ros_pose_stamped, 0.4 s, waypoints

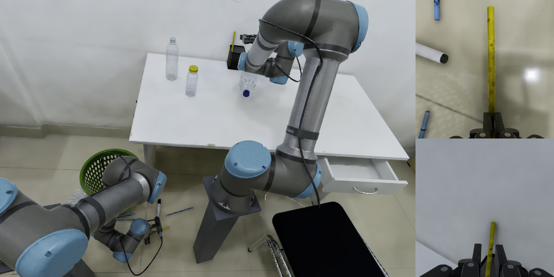R 686 -578 912, 90 28 -34, 28 -96 -6, 17. L 171 -20 44, 20 -13 -97, -98 -8 -20, 6. Camera -332 0 1478, 58 -29 -76, -28 -95 15
right_pose: {position: {x: 0.6862, y: -0.5778, z: 0.9120}, orientation: {x: -0.813, y: -0.099, z: -0.564, w: 0.105}}
right_gripper: {position: 0.0174}
left_pose: {position: {x: 0.1711, y: -0.0201, z: 0.0439}, orientation: {x: -0.725, y: 0.678, z: -0.119, w: 0.023}}
left_gripper: {position: 0.0064}

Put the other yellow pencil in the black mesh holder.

right_pose: {position: {x: 0.6859, y: -0.5776, z: 0.9113}, orientation: {x: -0.813, y: -0.099, z: -0.564, w: 0.105}}
right_gripper: {position: 0.0176}
left_pose: {position: {x: 0.1154, y: 0.0064, z: 0.0995}, orientation: {x: -0.648, y: 0.735, z: -0.154, w: 0.128}}
left_gripper: {position: 0.0000}
